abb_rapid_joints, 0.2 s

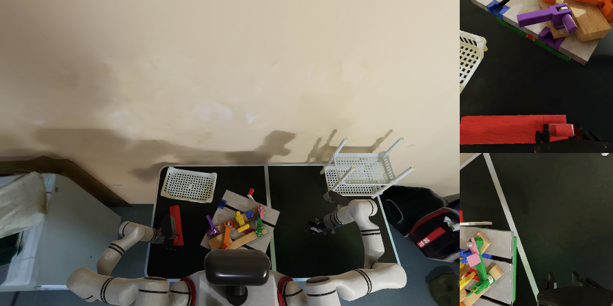R joints 16 69 -88 -84 -95 -99 207, 264 -336 152, -1 33 -94, -31 -90 -31, 33. L joints -6 -70 115 97 99 65 243, 237 280 52, 7 -33 -94, -98 -20 0, 47. Camera -12 21 1329, 50 0 -87, 0 -100 0
T_ROB_R: MoveAbsJ [15.7,68.7,-87.6,-84.3,-94.6,-99.4,206.6], vmax, fine, tool0;
T_ROB_R: g_MoveTo 32.6;
T_ROB_L: MoveAbsJ [-6.0,-69.9,114.8,96.9,99.2,64.6,243.3], vmax, fine, tool0;
T_ROB_L: g_MoveTo 46.8;

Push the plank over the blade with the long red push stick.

T_ROB_R: g_MoveTo 33.3;
T_ROB_L: MoveAbsJ [-5.9,-70.3,114.9,96.2,99.0,64.3,244.0], vmax, fine, tool0;
T_ROB_L: g_MoveTo 2.6;
